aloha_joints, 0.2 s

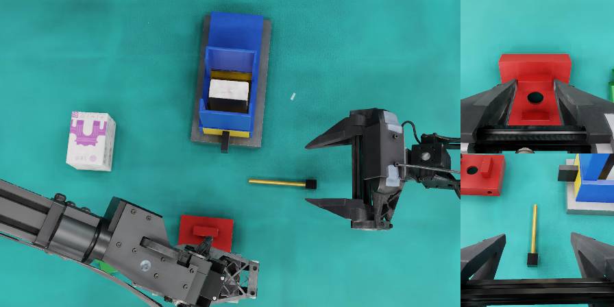R joints 15 0 62 30 -31 -16, -43 -111 68, 4 82 -56, 100 -4 1, 68. L joints -23 29 -1 0 62 73, -175 43 37, 0 1 -100, 10 100 1, 38. Camera -160 -6 800, 19 1 -98, 0 -100 -1
[-0.395, 0.510, -0.014, -0.004, 1.079, 1.281, 0.54, 0.256, -0.007, 1.087, 0.516, -0.541, -0.274, 0.97]

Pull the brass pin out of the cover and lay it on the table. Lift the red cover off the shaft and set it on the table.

[-0.399, 0.511, -0.015, -0.004, 1.079, 1.277, 0.79, 0.069, -0.166, 0.911, 0.466, -0.033, -0.571, 0.98]
